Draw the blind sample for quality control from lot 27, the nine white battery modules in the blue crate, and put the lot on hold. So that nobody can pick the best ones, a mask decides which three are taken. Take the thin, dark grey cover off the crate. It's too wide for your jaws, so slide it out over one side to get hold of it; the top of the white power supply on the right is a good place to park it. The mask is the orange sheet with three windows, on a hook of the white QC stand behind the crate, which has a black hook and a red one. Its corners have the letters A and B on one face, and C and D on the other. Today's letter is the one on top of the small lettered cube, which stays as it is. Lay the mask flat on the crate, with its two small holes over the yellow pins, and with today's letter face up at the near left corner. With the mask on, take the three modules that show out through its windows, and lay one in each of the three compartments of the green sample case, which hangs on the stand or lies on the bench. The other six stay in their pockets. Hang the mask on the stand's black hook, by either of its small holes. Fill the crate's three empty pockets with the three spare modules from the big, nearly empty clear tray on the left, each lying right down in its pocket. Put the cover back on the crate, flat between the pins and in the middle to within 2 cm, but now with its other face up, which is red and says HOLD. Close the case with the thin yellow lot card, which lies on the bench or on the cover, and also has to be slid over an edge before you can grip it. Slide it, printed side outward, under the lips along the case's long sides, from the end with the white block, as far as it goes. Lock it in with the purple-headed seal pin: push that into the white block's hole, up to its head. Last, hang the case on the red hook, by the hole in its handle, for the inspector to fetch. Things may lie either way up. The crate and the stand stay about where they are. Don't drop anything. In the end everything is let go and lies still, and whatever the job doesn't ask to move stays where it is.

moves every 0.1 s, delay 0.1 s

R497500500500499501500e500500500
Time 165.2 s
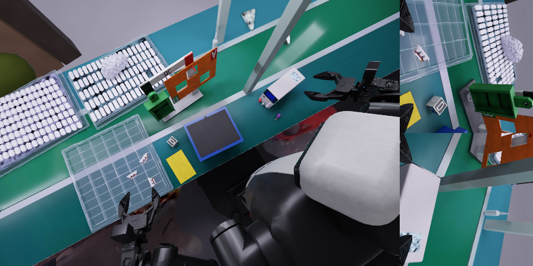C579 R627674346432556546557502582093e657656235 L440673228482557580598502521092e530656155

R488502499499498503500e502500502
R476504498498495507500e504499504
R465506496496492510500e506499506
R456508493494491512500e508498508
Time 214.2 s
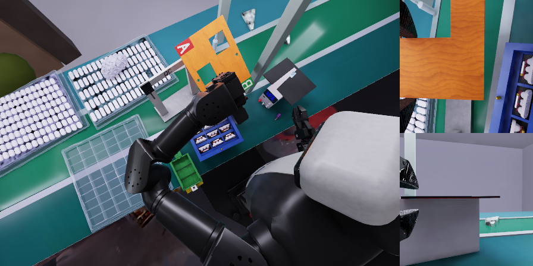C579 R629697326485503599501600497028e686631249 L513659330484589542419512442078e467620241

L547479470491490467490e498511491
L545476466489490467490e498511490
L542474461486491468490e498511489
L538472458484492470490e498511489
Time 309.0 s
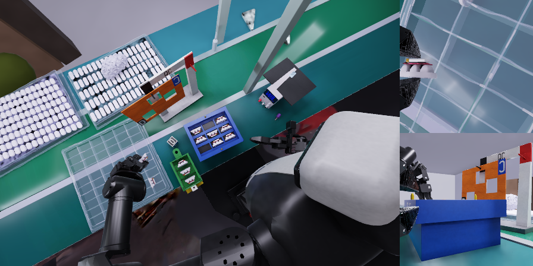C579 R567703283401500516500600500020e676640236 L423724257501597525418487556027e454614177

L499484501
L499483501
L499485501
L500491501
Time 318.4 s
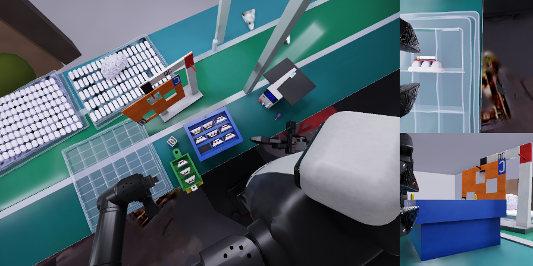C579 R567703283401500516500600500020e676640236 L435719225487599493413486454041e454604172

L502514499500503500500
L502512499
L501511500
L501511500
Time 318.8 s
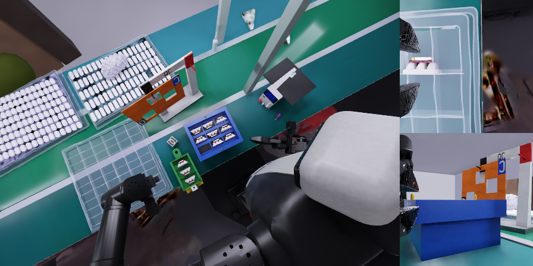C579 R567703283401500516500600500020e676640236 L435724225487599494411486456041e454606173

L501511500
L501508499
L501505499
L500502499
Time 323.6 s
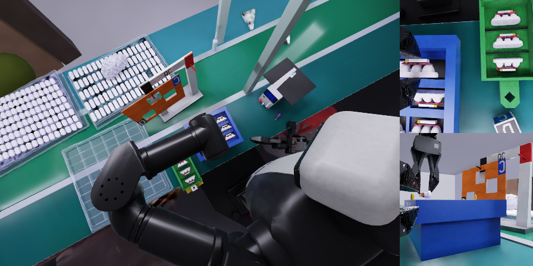C579 R567703283401500516500600500020e676640236 L508699271503600495457506590026e458595234

L500506501
L500512501
L500515499
L500515498e503499505
L500515498e503498506
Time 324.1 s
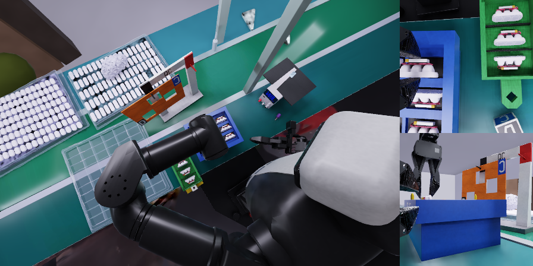C579 R567703283401500516500600500020e676640236 L508703271503600495457506590026e458597235

L498511498
L499509499
L500508500
L500507500
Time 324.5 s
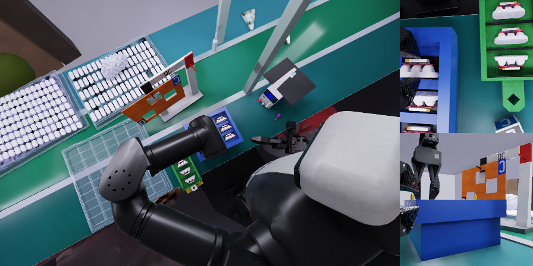C579 R567703283401500516500600500020e676640236 L508707271503600495457506590026e459597236

L500504499
L501502499500500500514e501496503
L501502499500500500507e501496503
L500501499500500500505
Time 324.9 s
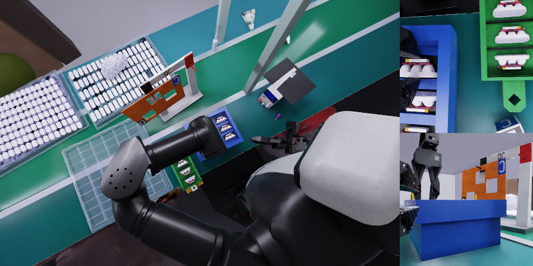C579 R567703283401500516500600500020e676640236 L508709271503600495456506590029e459597237

hold
hold
hold
L500494500
L500488500
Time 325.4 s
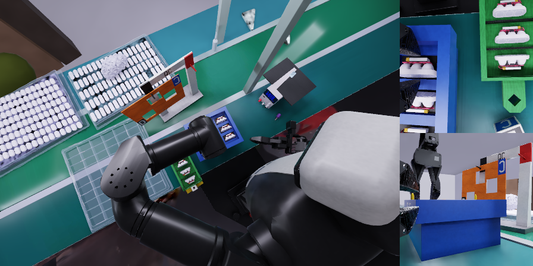C579 R567703283401500516500600500020e676640236 L508708271503600495456506590032e459596237

L500485501
L500486500
L500486500500501500510
L500485500500500500510e501484500
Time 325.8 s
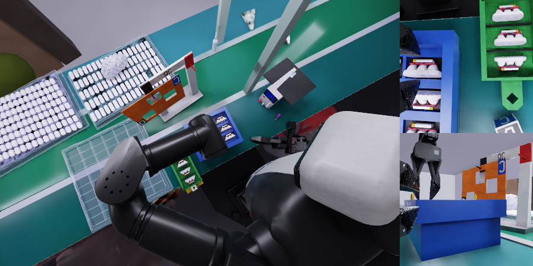C579 R567703283401500516500600500020e676640236 L508703271503600495457505590033e459593236

L500484500500500500508e501483500
L498486502
L500492500
L500497500
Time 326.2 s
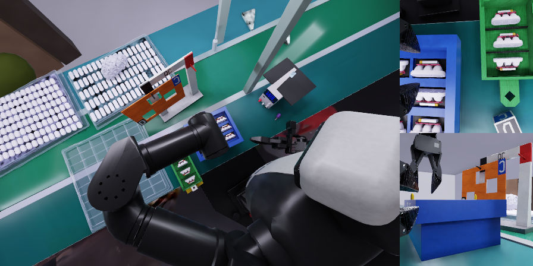C579 R567703283401500516500600500020e676640236 L508698271503600495457505590041e459588236

hold
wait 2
L499500500500498500500e499502498
L499501503501492498500e495507493
L497502507502485496500e491513485
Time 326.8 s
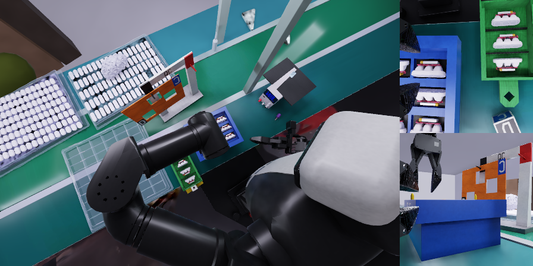C579 R567703283401500516500600500020e676640236 L508697271503600496454506589041e458589235

L491502508503478495500e487518477
L485502507503472495500e486521470
L478502504501469495500e486523465
L472502501500468496500e488522463
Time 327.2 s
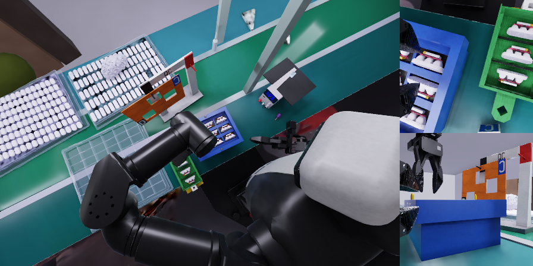C579 R567703283401500516500600500020e676640236 L504698273510599501429507570041e454595226

L467501496499469497500e490519462
L465501491497471498500e492515463
L466500489497475499500e495512468
L472500489498481499500e497508474
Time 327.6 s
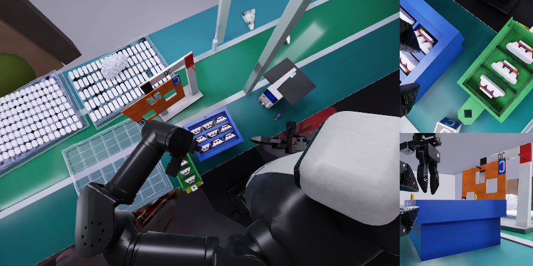C579 R567703283401500516500600500020e676640236 L491698271513599504407511535041e450602212

L483500492498488500500e498505484
L493500496499495500500e500502494
hold
hold
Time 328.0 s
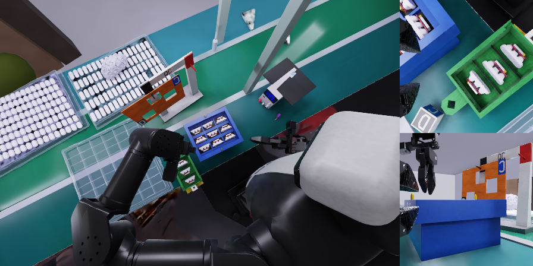C579 R567703283401500516500600500020e676640236 L486698268513599504403512521041e449604206

hold
hold
L498503502499497500500e500502501
L494509505498490500500e501507503
L486518509496481501500e503514505
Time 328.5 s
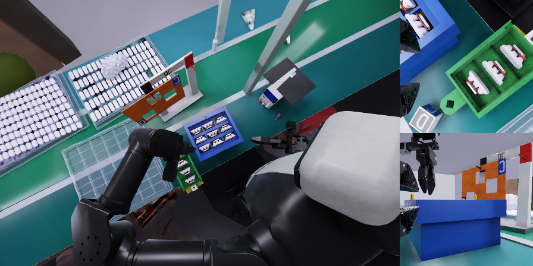C579 R567703283401500516500600500020e676640236 L485699269513599503402512517041e450605206

L479526507493474502500e504519507
L473531501489470502500e506523507
L471534491486469503500e507524507
L473532485485472504500e507522505
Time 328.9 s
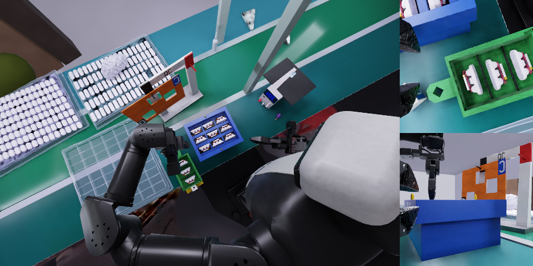C579 R567703283401500516500600500020e676640236 L476708270510599496403509479041e451612208

L479526481486478503500e506519504
L487517486491486501500e504512502
L495508494496494500500e502505501
hold
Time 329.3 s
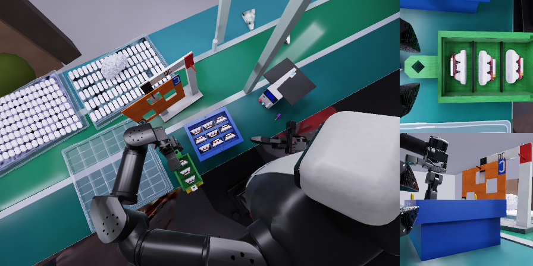C579 R567703283401500516500600500020e676640236 L468717264509598483412500453041e453618209

hold
hold
hold
R506502503e501500503
R521509511498501500500e502501507
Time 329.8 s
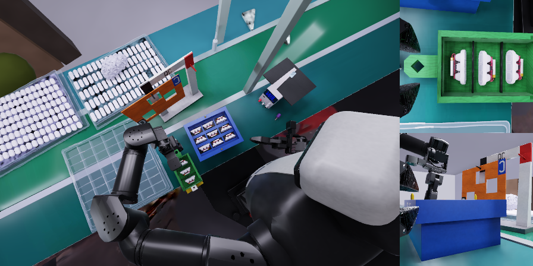C579 R568703283401500516500600500020e676640237 L468717264509598482412500453041e453618209

R541517525497503501500e504502514
R559520540496506501500e505502520
R572517552496509501500e506502523
R579508559498512503500e506501523
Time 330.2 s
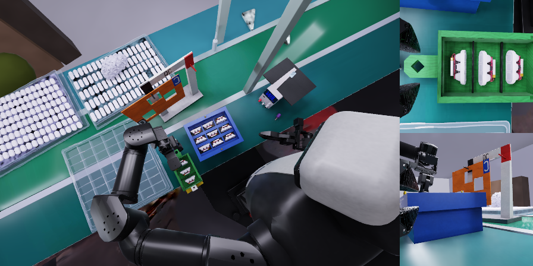C579 R585709294402499521497600494020e677640242 L468717264509598482412500453041e453618209

R580498561499514504500e505500523
R574491556500514504500e504499521
R560488546501512504500e503499517
R538491529501508502500e502500511
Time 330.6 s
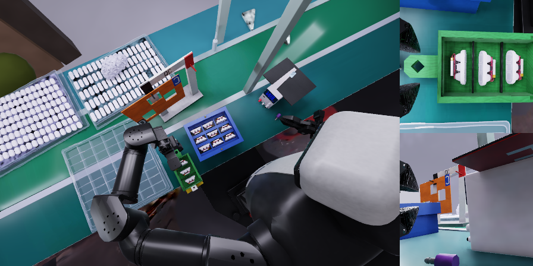C579 R616707316408493538490599494020e679640250 L468717264509598482412500453041e453618209

R515496512501503501500e500500504
R504498503
hold
hold
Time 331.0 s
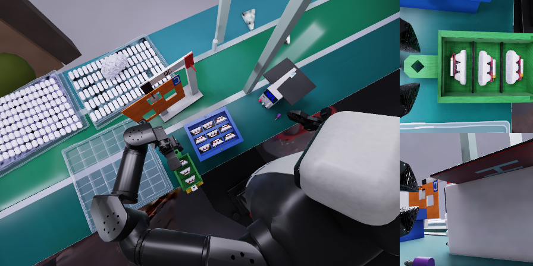C579 R622705321410491542488599495020e680640253 L468717264509598482412500453041e453618209

hold
R507501505500500499500e501499505
R526501518500500496500e504497517
R548497535501500493500e506493532
R565488551502502491500e507489542
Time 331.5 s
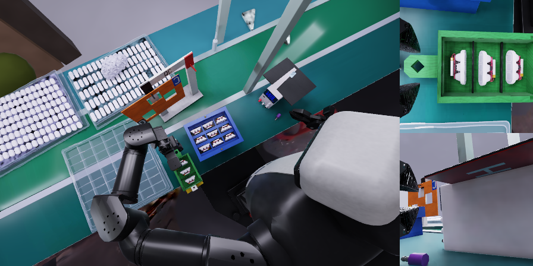C579 R629706325409494542491599494020e680639257 L468717264509598482412500453041e453618209

R567479556502504491500e506487544
R559475550503506493500e504486537
R539479534503505496500e502490525
R516492513e500496510
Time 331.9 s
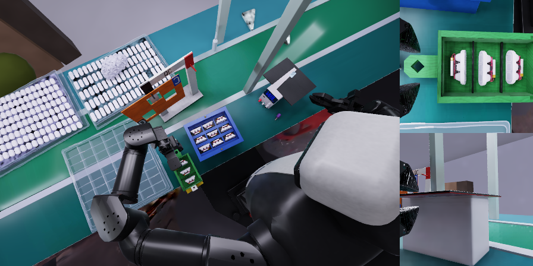C579 R653698344411502546501600497020e683635272 L468717264509598482412500453041e453618209

R503499503
hold
hold
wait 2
R495501502499500500506 L500500500500500500512
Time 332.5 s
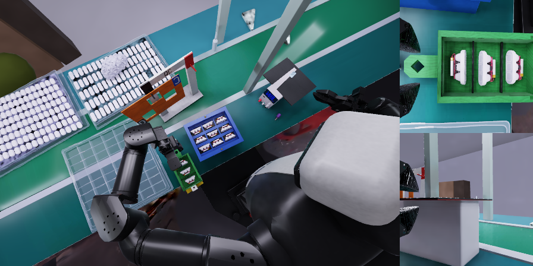C579 R655696346412503547502600498020e683634274 L468717264509598482412500453041e453618209

R490501505499500500506 L500500500500500500512
R488498507501500501505 L500500500500500500510
R488498507
R487499508
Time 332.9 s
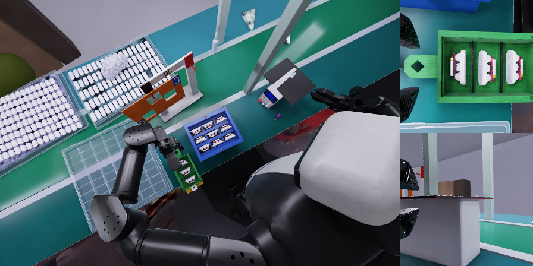C579 R652697347412503547502600497025e683634273 L468717264509598482412500453053e453618209

R489498507
R491497506
R492498505
R494498504
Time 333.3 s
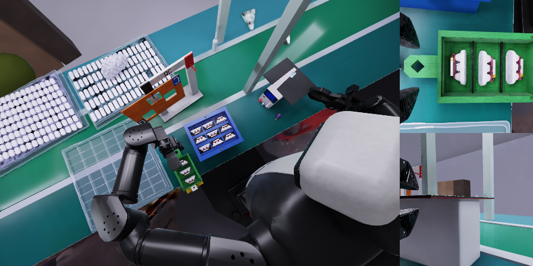C579 R648697350412503547502600497025e682635273 L468717264509598482412500453053e453618209

R496499503
R499499502500500500475
R499499501500500500475
R500499501500500500483
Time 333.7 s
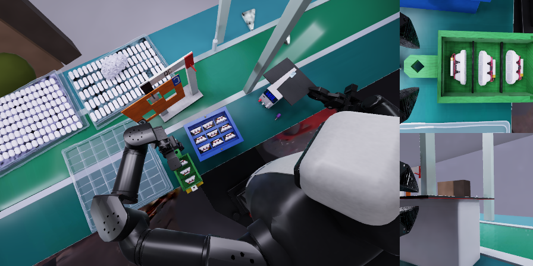C579 R647697350412502547501600498011e682636273 L468717264509598482412500453053e453618209

hold
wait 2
R502495497
R504491495
R505488495
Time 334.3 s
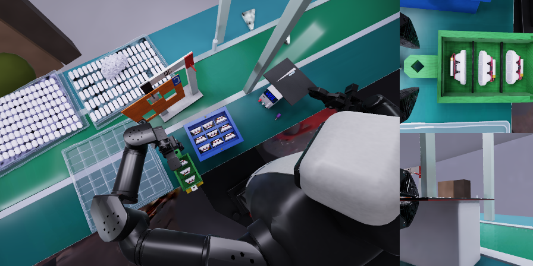C579 R647696350412503547502600497004e683635272 L468717264509598482412500453053e453618209

R504488496
R503488497
R503489497
R502491498
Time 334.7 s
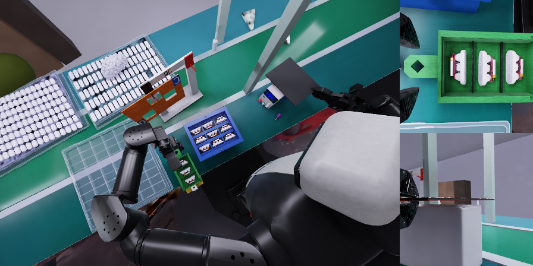C579 R648692348412503547502600497004e685632269 L468717264509598482412500453053e453618209

R502493497
R503493497
R503493497
R503493497
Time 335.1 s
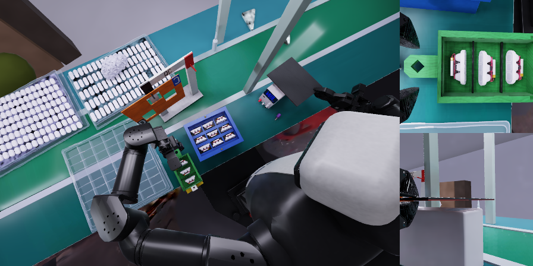C579 R649690347412503547502600497004e686631267 L468717264509598482412500453053e453618209

R502494497
R502494498
R502494499
R502494499
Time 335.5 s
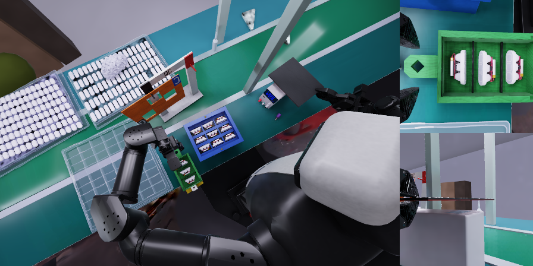C579 R650689345412503547502600497004e687630265 L468717264509598482412500453053e453618209

R502494498
R502494498
R502495498
R501494499
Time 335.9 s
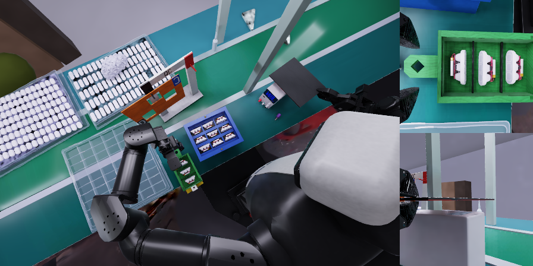C579 R651688344412504547503600497004e687629265 L468717264509598482412500453053e453618209

R501494499
R502494498
R502494498
R501494499
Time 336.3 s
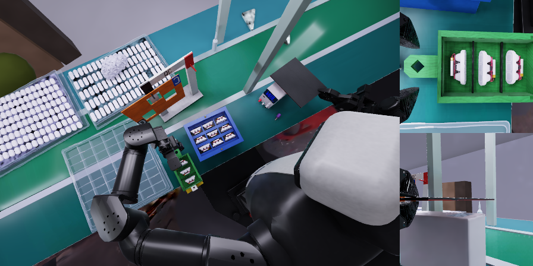C579 R652687344412504547503600497004e688628264 L468717264509598482412500453053e453618209

R500495500
R500497500
R500497500
R500497501
R500497501
R500498501
R500498501
R500497501
R500497501
R500497501
R500497501
R500497501
R500497501
R500498501
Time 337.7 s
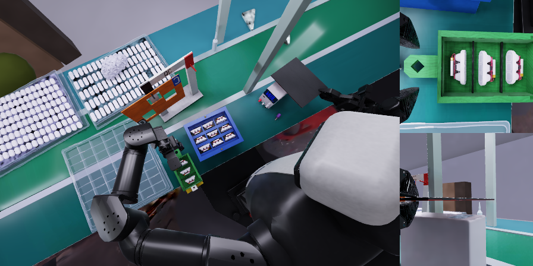C579 R652686343412503547502600497004e688627263 L468717264509598482412500453053e453618209

hold
hold
hold
R498501498e500501497
R492505491501499499497e499502491
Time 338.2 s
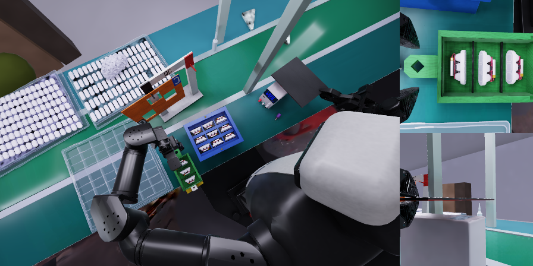C579 R652685343412503547502600497004e688628262 L468717264509598482412500453053e453618209

R483511481503497498497e499503483
R475514471504496498497e498503475
R466514463506495498497e497503468
R460511458508495498497e495502462
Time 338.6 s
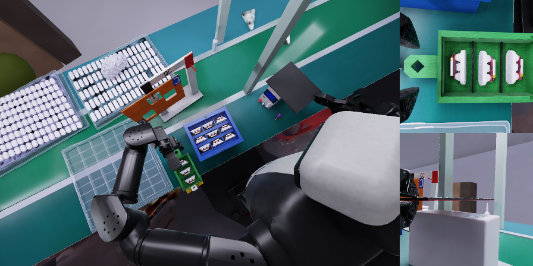C579 R645689336410502544504600504004e687629255 L468717264509598482412500453053e453618209

R455504456509496499497e493499457
R452494457511497500497e491497454
R450483459513499500497e489494452
R450472465515501501497e487490452
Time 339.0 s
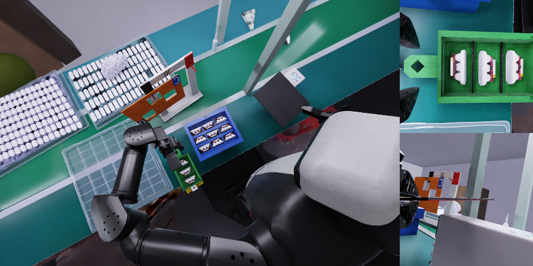C579 R627689320408497540506598520004e684628239 L468717264509598482412500453053e453618209

R453462470516503502497e485488454
R457454477517505503497e483487457
R463449484517507503497e482486460
R470447490515508502497e482485465
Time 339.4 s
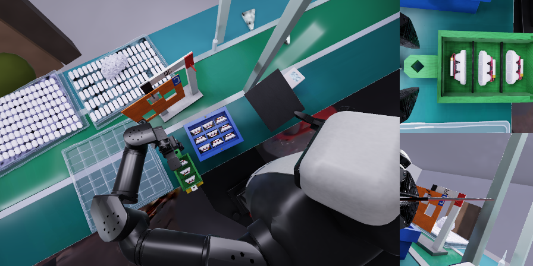C579 R609672310411485543505590543004e678624221 L468717264509598482412500453053e453618209

R477449493514508502497e483485470
R483454496512507502497e485488476
R488465498508505502497e488491483
R494478499505503501497e493494490
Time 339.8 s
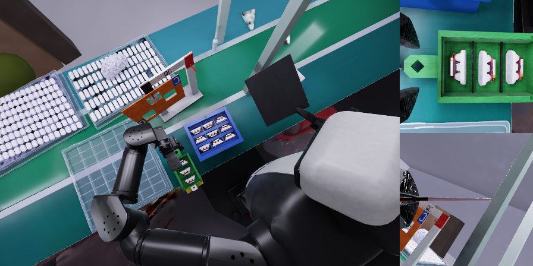C579 R601653308417473548508581558004e672619210 L468717264509598482412500453053e453618209

R498492499e497497496
R499499500
hold
hold
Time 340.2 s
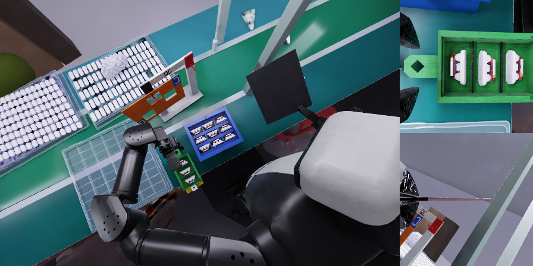C579 R600649308418471549509579561004e670619207 L468717264509598482412500453053e453618209

hold
R499500500516506490497
R499500500533512480497
R500499500539514478497e476520490
R500500501538514478497e492517503
R498502499537513478497
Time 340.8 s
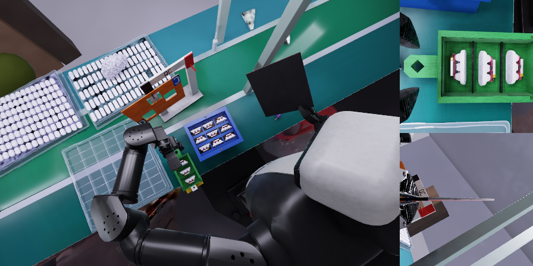C579 R600649308418472549538538585004e662625204 L468717264509598482412500453053e453618209

R498502500538513478497
R500502502538514478497e495526514
R500502502538513478497e498524517
R501503501538513477497
